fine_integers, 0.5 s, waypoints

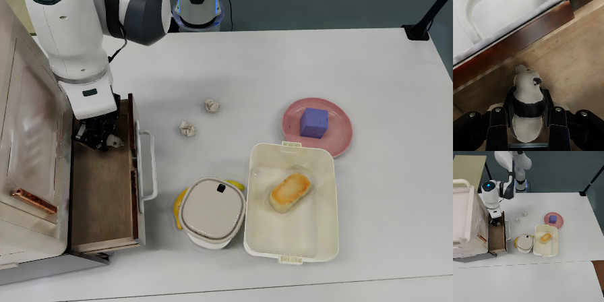R 719 -160 148, 16 -11 -98, 93 -31 19, 35. Camera 1023 96 746, -43 2 -90, -1 100 3
71891,-15999,14818,24041,17241,1037,3538

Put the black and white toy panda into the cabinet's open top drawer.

71627,-16009,14935,24013,17186,952,533
